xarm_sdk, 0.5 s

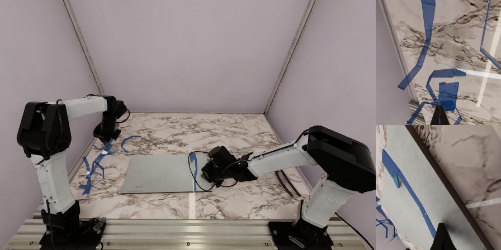R 224 -72 22, 36 52 -78, -52 -58 -63, 0. L 350 407 94, -5 38 -92, -5 -93 -38, 1. Camera -160 7 647, 77 -1 -64, 0 -100 2
right.set_servo_cartesian([223.9, -72.1, 22.2, -141.2, 3.5, -39.1])
right.set_gripper_position(0)
left.set_servo_cartesian([349.6, 406.8, 94.1, -157.9, 3.9, -1.5])
left.set_gripper_position(10)

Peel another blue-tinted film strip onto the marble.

right.set_servo_cartesian([213.5, -88.9, -0.2, -146.9, 3.0, -39.7])
left.set_servo_cartesian([352.4, 419.3, 79.0, -156.3, 2.5, -2.1])
left.set_gripper_position(0)
